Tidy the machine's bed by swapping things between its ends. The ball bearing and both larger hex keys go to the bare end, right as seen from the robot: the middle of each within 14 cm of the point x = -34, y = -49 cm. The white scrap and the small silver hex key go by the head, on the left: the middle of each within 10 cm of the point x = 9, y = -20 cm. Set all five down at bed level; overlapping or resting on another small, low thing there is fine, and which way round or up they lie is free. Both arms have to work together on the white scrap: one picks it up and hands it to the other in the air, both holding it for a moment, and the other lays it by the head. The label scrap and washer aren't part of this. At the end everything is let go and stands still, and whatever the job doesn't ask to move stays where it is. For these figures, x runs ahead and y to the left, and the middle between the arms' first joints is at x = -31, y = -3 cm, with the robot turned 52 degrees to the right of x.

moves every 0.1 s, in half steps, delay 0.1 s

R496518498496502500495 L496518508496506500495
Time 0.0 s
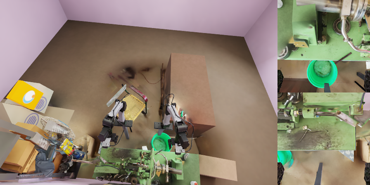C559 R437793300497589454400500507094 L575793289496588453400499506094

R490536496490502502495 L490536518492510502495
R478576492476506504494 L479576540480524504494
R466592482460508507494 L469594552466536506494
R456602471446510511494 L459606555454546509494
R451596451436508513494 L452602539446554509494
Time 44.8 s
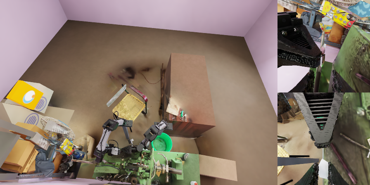C559 R449844296565575514494524403014 L456846295400499499499597525023

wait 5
L492496500
L484496500
L478496500
L476502502
L480510500
L484514498502496496500
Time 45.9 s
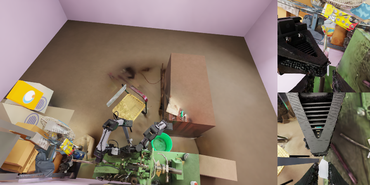C559 R449844296565575514494524403014 L453843296400497502497597524023

L490514496502494496500
L494512494502494496500
L496510490502494498500
L498510490502494498500
L498510490500494498500
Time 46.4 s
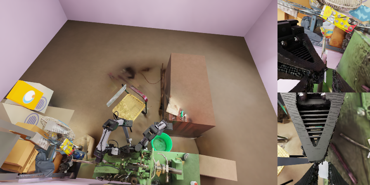C559 R449844296565575514494524403014 L451844297400497503498597524023

L500510492502494498500
L500508492502494498500
L500506494
L500504496
hold
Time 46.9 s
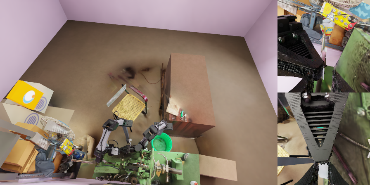C559 R449844296565575514494524403014 L451845296400498500498597525023

hold
hold
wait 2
L500500502498500500495
L500500502498500500495
L500500502500500500492
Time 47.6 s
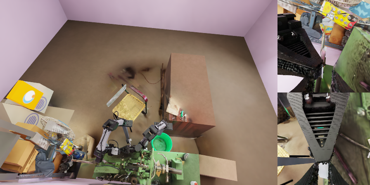C559 R449844296565575514494524403014 L451845295400498500498597525020

L500500502500500500492
L500500502500500500493
L500500502498500500494
L500500502500500500495
L500500502500500500495
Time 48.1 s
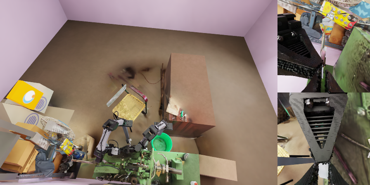C559 R449844296564575514494524403014 L451845295400498500498597525005

hold
hold
hold
hold
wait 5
R500500498500500500515
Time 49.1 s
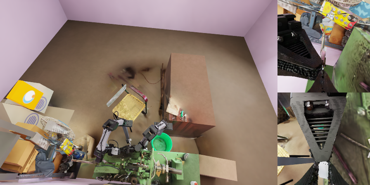C559 R449844296564575514494524403014 L451845295400498500498597525000

R500500498500500500515
R500500498500500500509
hold
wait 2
L524500498
L546500497
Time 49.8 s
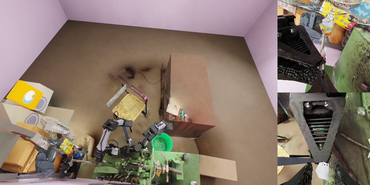C559 R449844296564575514494524403028 L451846296400499500499597525000

L542496497
L526474492492500506500
L510454492488504512500
L506452496488504512500
L506452496488504512500
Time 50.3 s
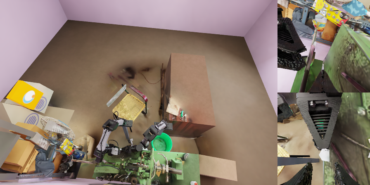C559 R449844296565575515494524403028 L456851296400504498503595530000

L506452496488504512500
L504456498488504512500
L502462498490504510500
L500478500494502506500
L500492500
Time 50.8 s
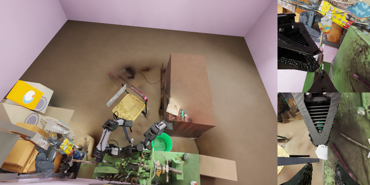C559 R449844296564575514494524403028 L456846296400499500499597525000

hold
hold
hold
R490494502 L514498504508492496500
R478490506 L528494512516486492500
R456482515500504500500 L564486525534468484500
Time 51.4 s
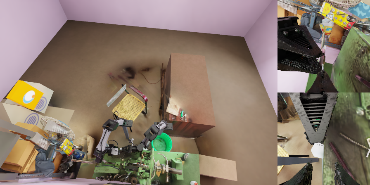C559 R449844295564575514494523403028 L458845297400499500499597525000

R440476527 L590484531550452475500
R433470547504520504500 L612492533566440471500
R437468567508532508500 L620504528574432469500
R453464585510544510500 L632532522584430469500
R461456585508552516500 L646554516590428469500
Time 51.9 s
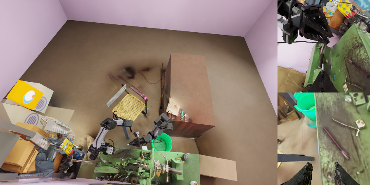C559 R438841297565576503481519404028 L478832306404508474495588546000

R461456575504556522500 L660578506594428473500
R457466565502560524500 L670594500594428477500
R453478561502562524500 L678608494596430481500
R451482561502562524500 L680614498596432483500
R449482559502562524500 L670614502592440487500
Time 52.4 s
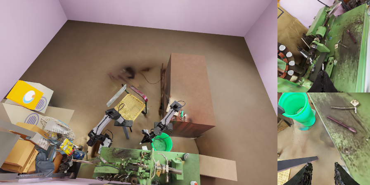C559 R432832310555581481447516417028 L509828307420523445470564571000

R449482559502564526500 L660616508588448491500
R449482559502564526500 L640614512580462495500
R449484559504564524500 L622602514570472501500
R451488553504558522500 L598574509552482507500
R455492547504552520500 L582550499536490510500
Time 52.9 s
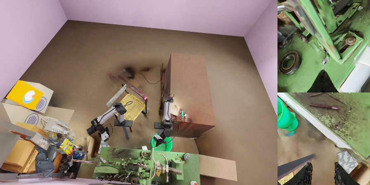C559 R424826320535586462418508443028 L544841301448546428439539569000

R464498536504540518500 L572532485522496510500
R470500528504530516500 L570518473512496510500
R476504520504520514500 L566512463504498508500
R480508516504514512500 L565506451498496506500
R482508514504512512500 L549506439492500502500
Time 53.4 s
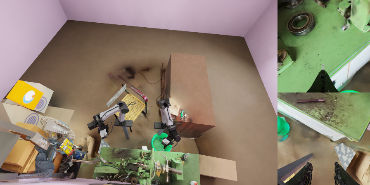C559 R421824325524587457409505458028 L563850297457557430426523564001

R482508514502510512500 L537510434490504502500
R482506512502510512500 L521514432490506500500
R482506512502508512500 L517518432490506500500
R486504510502506510500 L511522444490504500500
R490504506502504508500 L507528458492504500500
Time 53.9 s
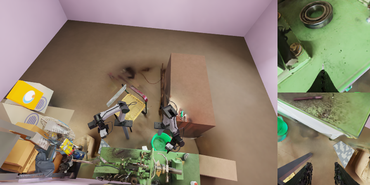C559 R420825326521588457408502461028 L571857287458556429425522562001

R494504504 L500528472494504500500
L494530482
L492530490
L486534498504504504500
L484530506506504506500
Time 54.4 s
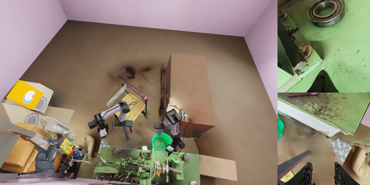C559 R418825326517589458407500462028 L573861282459553426426528561001

L482528510508504506500
L482526512508504508500
L480526512510504508500
L480528514512504508500
L480526516512504508500
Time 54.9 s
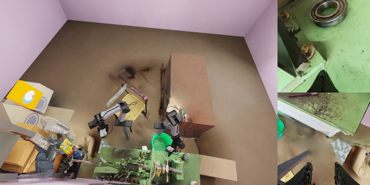C559 R418825326517589458407500462028 L573861281459552425426530560001

L482522514510504508500
L486514510508502506500
L490508506506502506500
L494504504
L496504504
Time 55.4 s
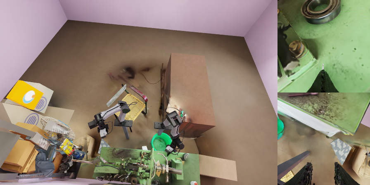C559 R418825326517589458407500462028 L571864282457554427426526563001

L498502504
hold
hold
hold
hold
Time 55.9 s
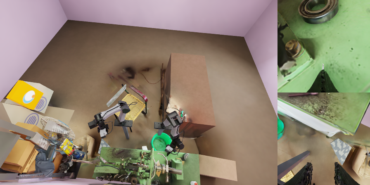C559 R418825326517589458407500462028 L571864283456554428426524563001

hold
hold
hold
L502500498500500498526
L502500498500500498526
L502498496498500498516
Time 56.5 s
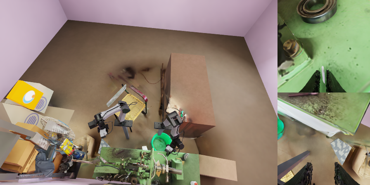C559 R418825326517589458407500462028 L570865284455554429426523564017

L504496494
L504496494
L504496494
L502480496496488502500
L500464496494478506500
L486458498490458512516
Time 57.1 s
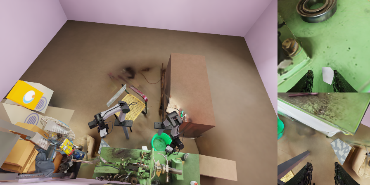C559 R418825326517589458407500462028 L570864284456554429425521562025

L472460500488444518516
L464472498488428524522
L474470486484414526514
L484460472478404526521
L498452466472396528515
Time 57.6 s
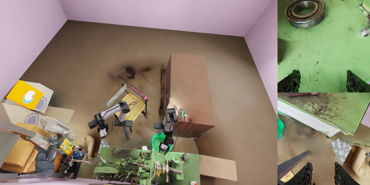C559 R418825326517589458407500462028 L556864288469553421410511543058

L507460450470404526522
L515468440470412524515
L523466432470430518513
L521460432470448512506
L525462458476466508500
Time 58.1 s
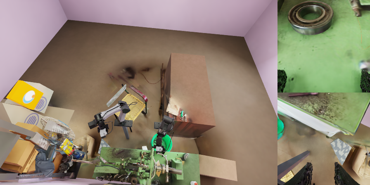C559 R418825326517589458407500462028 L548866281496548413400504507087

L522464476480476506500
L518464486482484504500
L514466486482486504500
L512468488484488502500
L512468488484488502500
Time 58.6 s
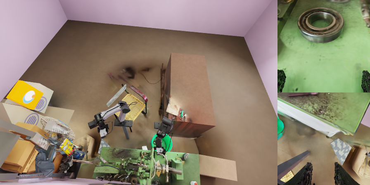C559 R418825326517589458407500462028 L549865279502546411400502499088

L510474490486490502500
L504480492490494502500
L502488496494496502500
hold
hold
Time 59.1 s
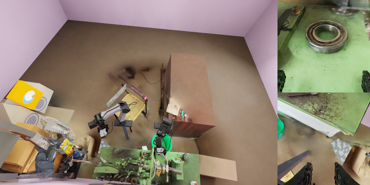C559 R418825326517589458407500462028 L551861277506540408400501493088

hold
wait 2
L490508482502506502500
L482512464502510506500
L483518438502508508500
L487518424500506510500
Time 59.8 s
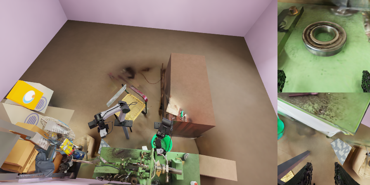C559 R419825327517589458407500462028 L549862274506540408400500494088

L499514420498500508500
L503514424496496504500
L505510436496494502500
L509512446496494500500
L510508464
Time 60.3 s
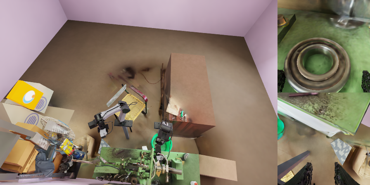C559 R419825327517589458407500462028 L549864259507537407400497491088

L510508476
L506504488500500500495
L506504492500500500495
L506504494500500500494
L506504494502500500494
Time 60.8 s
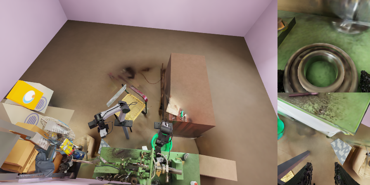C559 R419825327517589458407500462028 L549865256509536407401496489084

L504504494502502500494
L502504494502502500494
L502504496502502500495
L502504498502500500495
L500498510502502500507
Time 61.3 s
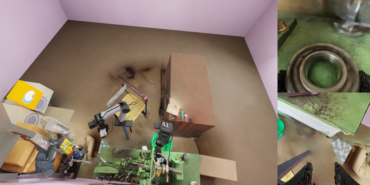C559 R419825327517589458407500462028 L550865255510536407401496488080

L500490520
L501484548502506500500
L503478574504508498500
L501472596504510498500
L497464598500510500500
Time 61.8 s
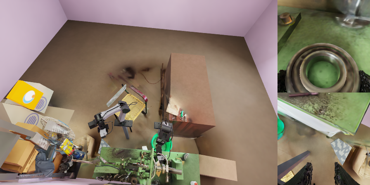C559 R419825327517589458407500462028 L552865262508539408401497490080

L491460586496512500500
L487456572492512502500
L488456538488508504500
L488456514486504504500
L488458498484502504500
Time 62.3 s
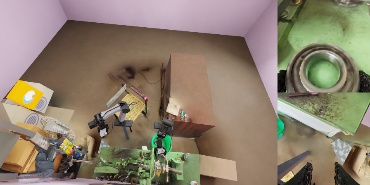C559 R419825327517589458407500462028 L552865277504545411400499495080

L490460498484502504500
L490458498484502504500
L490458496484502504500
L492462496484502504500
L496472496488500504500
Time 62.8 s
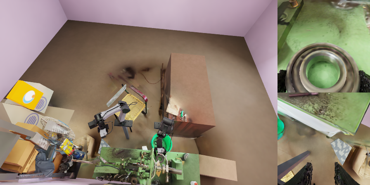C559 R419825327517589458407500462028 L551863277503543410400498496080

L500480496492498502500
L500484496494498502500
L502484494494498502500
L504492496
L504498498
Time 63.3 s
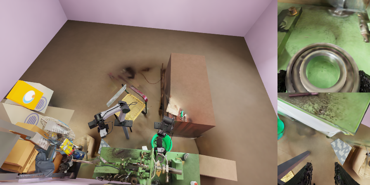C559 R419825327517589458407500462028 L550860277501540408400497497080

L504500498
hold
hold
hold
hold
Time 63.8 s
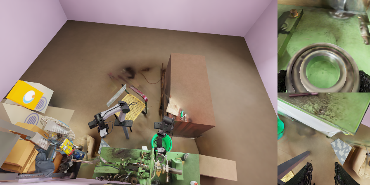C559 R419825327517589458407500462028 L551859277502539408400497496080

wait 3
L498502520504500500500
L496502538506500498500
L497502566510500498500
L495504584516498500500
L499506588522496498500
L503514588526494496500
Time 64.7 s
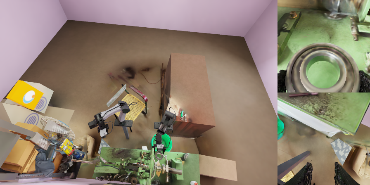C559 R419825327517589458407500462028 L548854285499537407400495499080

L507522586532496490500
L511536592540496483500
L483536588536512478500
L449522579526528478500
L403500557510546480500
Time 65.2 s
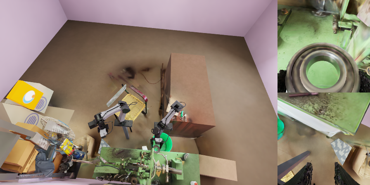C559 R419825327517589458407500462028 L540848299489540409401490508080

L375480540494558488500
L348470520488560492500
L320460508484562500500
L296450499486556508500
L282444495490548516500
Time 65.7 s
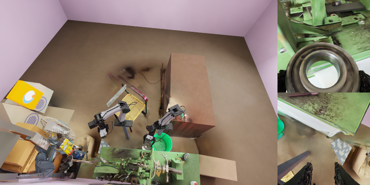C559 R419825327517589458407500462028 L517853307464546419409503542080

L278444491492538518500
L284460491498532514500
L298482489502526508500
L310498488504522502500
L316508486504520498500
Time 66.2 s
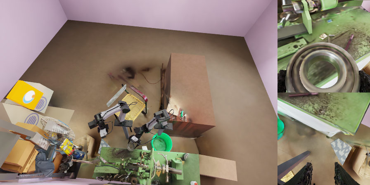C559 R419825327517589458407500462028 L476848303445541427419498559080

L322518486504520496500
L328530482506518492500
L334538480506516488500
L342544480506516486500
L348546482504516486500
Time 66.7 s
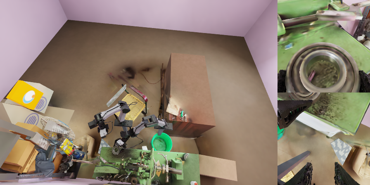C559 R419825327517589458407500462028 L440849295439537430423495564080

L382560488506514484500
L414576491506512484500
L450584499506510482500
L468584500506510484500
L480564504506510486500
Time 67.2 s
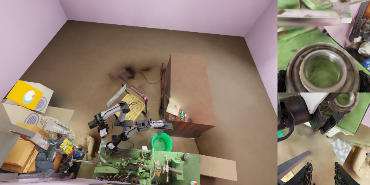C559 R419825327517589458407500462028 L420858289438538432425496566080

L482542504504508492500
L482516504504508494500
L482506504504506496500
L486506504504506496500
L486508506504506496500
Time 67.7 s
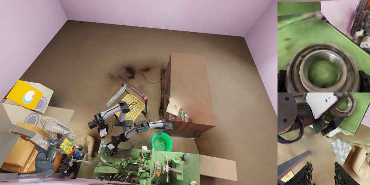C559 R419825327517589458407500462028 L420864290438540433426498567080

L488512504504506494500
L488512504504506496500
L492512504504506494500
L496512506504504494500
L500510504
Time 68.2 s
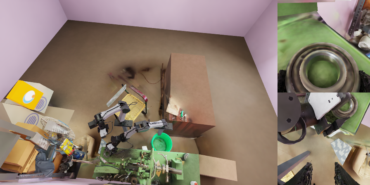C559 R419825327517589458407500462028 L418865290437541434427497568080

L500506502
L502506500
L502506502
L502506502
L502506500
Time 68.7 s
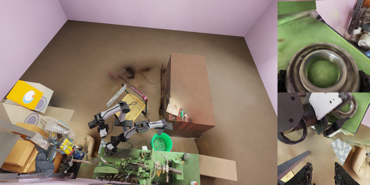C559 R419825327517589458407500462028 L418865290437542435427497569080

L502506500
L502506502
L502506502
L502506500
L502506500
L502506500500500500514
L502506502500500500514
L502506502500500498509
L504510502
L504508500
